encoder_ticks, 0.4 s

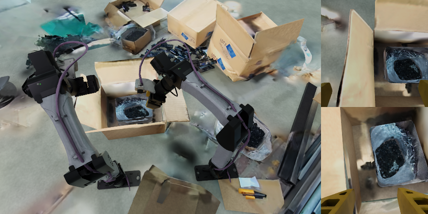R joints 37 98 101 -66 -25 -44, 277 66 255, 7 58 -81, 100 -7 4, 45. L joints 25 80 107 -81 15 11, 290 319 353, 62 1 -78, 13 -99 9, 94. Camera -139 40 872, 52 -3 -85, -7 -100 -1
2468,3168,3201,1292,1768,1552,45,2330,2957,3265,1123,2217,2175,94

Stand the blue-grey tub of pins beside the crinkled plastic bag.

2537,3298,3227,1376,1807,1509,44,2337,2975,3284,1108,2224,2216,94
